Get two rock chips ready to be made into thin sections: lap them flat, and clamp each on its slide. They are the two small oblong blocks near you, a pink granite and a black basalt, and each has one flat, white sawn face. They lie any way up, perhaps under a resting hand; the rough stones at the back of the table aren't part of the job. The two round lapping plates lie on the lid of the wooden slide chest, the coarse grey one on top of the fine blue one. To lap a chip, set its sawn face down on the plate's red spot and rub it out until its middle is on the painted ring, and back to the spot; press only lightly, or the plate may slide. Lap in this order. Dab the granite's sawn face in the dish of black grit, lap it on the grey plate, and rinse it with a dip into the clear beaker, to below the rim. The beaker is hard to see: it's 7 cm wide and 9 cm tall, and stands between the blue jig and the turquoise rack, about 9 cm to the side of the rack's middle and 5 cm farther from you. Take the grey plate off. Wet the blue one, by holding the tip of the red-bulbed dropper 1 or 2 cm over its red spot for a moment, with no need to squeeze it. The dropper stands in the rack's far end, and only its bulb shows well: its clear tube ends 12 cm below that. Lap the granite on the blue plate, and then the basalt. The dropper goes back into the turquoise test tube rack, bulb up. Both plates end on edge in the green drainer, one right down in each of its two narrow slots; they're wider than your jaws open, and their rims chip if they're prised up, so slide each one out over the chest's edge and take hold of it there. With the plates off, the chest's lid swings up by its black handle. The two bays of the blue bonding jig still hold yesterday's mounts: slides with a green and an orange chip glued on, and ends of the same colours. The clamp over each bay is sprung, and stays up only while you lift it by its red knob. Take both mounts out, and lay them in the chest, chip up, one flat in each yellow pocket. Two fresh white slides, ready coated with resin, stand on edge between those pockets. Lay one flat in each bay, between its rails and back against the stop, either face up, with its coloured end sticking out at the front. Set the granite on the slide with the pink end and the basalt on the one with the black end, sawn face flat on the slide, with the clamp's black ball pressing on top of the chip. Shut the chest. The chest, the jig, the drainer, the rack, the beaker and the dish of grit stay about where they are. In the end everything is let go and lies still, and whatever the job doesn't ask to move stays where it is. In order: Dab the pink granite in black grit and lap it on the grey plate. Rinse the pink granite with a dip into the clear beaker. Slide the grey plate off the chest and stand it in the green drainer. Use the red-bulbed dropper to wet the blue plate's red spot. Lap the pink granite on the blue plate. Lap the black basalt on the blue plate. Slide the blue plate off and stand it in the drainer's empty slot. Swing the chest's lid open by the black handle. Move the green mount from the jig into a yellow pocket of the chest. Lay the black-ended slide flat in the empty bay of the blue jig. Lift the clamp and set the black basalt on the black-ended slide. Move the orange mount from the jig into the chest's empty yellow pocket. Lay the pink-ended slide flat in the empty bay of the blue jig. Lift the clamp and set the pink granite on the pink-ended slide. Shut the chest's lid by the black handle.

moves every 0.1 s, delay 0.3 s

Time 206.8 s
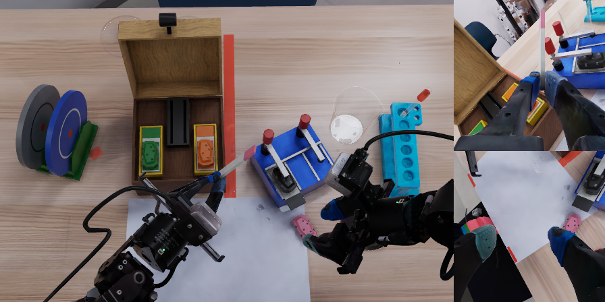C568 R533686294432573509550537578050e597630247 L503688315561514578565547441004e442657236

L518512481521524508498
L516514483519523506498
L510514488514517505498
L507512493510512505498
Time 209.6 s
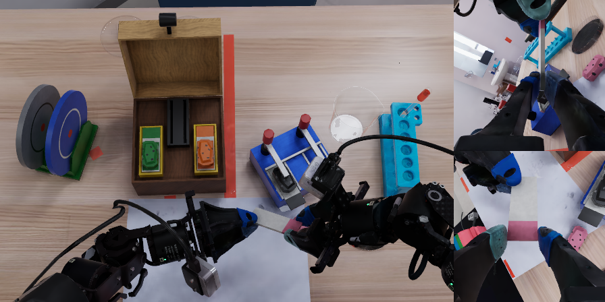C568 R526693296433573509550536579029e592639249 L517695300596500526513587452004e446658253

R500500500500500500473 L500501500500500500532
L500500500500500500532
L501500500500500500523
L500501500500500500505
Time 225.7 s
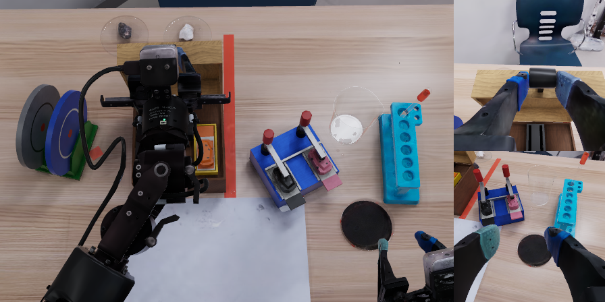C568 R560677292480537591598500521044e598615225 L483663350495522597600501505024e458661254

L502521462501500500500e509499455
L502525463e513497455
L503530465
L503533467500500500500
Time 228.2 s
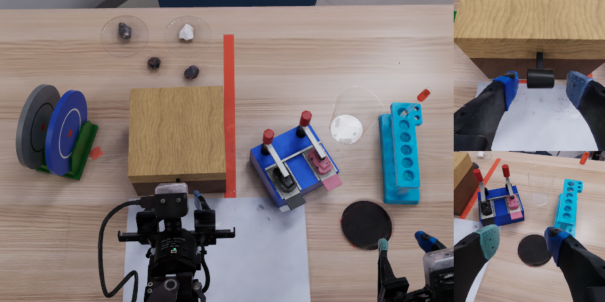C568 R560677292480537591598500521044e598615225 L485705313497553585600500504044e463660222

L497481471501501501500
L479471467503505501500
L464466471505509499500
L449461475508510500500
L449460476509511500500e453449471
L453464477508511501500e462447477
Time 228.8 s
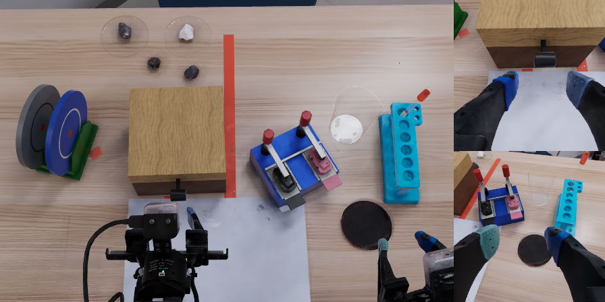C568 R560677292480537591598500521044e598615225 L481697304501551586600499499044e457654214

L457468479507510501500
L468476483504507501500
L477483487502505501500
L490491493501503500500
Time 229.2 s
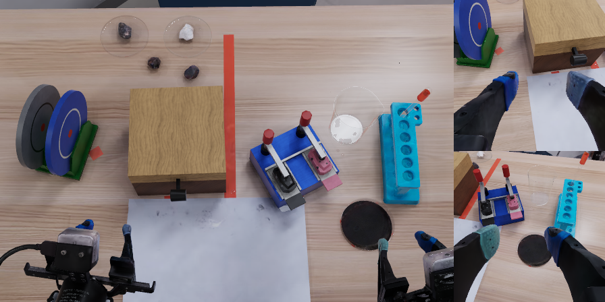C568 R560677292480537591598500521044e598615225 L462683295514540590599498485044e440637204

L497496498
hold
L502499500
L502499500
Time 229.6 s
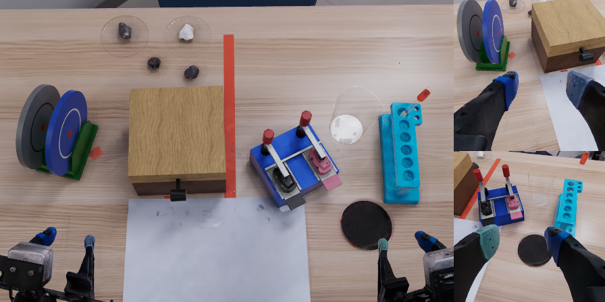C568 R560677292480537591598500521044e598615225 L454678291519538591598500480044e434626201

L502498500
hold
hold
hold
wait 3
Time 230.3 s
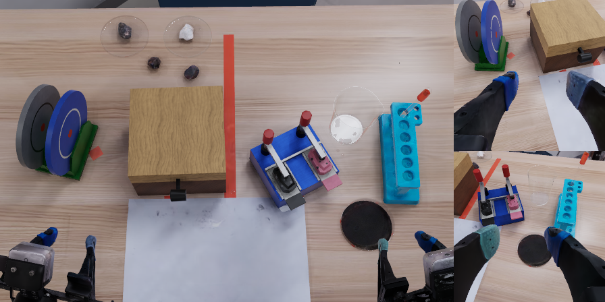C568 R560677292480537591598500521044e598615225 L454677291519538591598500479044e434626201

hold
hold
hold
hold
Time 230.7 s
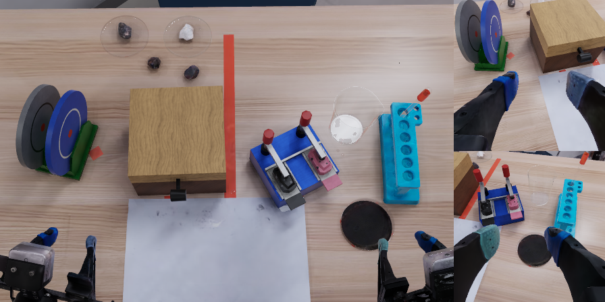C568 R560677292480537591598500521044e598615225 L455677291519538591598500479044e434626201

hold
hold
hold
hold
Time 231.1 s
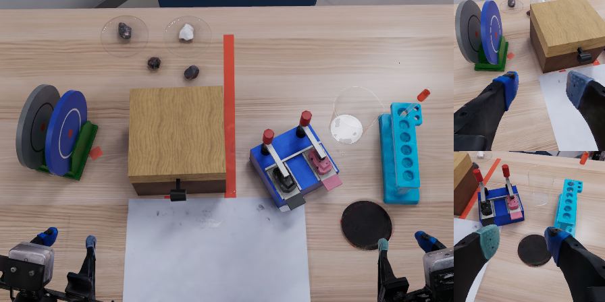C568 R560677292480537591598500521044e598615225 L454677291519538591598500479044e434626201

done
